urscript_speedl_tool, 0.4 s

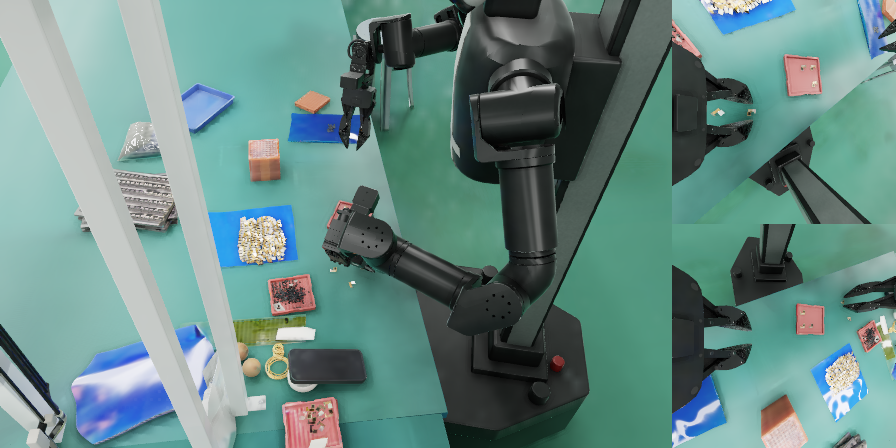R 43 995 1237, -12 93 -35, -95 0 32, 24. L 58 1068 873, 21 88 42, 89 1 -45, 31. Camera 1083, 0 73 69, 100 0 0

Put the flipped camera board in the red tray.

speedl(in_tool([0.000, 0.000, 0.000, 0.00, 0.00, 0.00]), a=5) # right
rq_move(186) # right
speedl(in_tool([-0.002, 0.001, 0.007, 0.00, 0.00, 0.01]), a=5) # left
rq_move(255) # left
